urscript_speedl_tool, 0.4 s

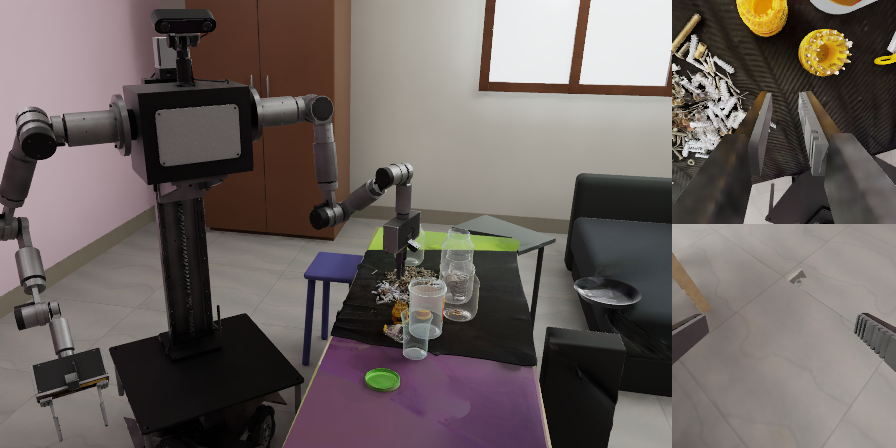R -582 908 1118, 40 64 -66, -86 1 -51, 92. L 189 730 1576, 0 100 0, -51 0 -86, 17. Base. Camera 860, 0 34 94, 100 0 0

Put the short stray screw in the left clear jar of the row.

speedl(in_tool([0.000, 0.000, 0.000, 0.00, 0.00, 0.00]), a=5) # right
rq_move(0) # right
speedl(in_tool([-0.013, 0.018, 0.051, -0.01, 0.03, 0.01]), a=5) # left
rq_move(206) # left
set_base([0.000, 0.000, 0.000])
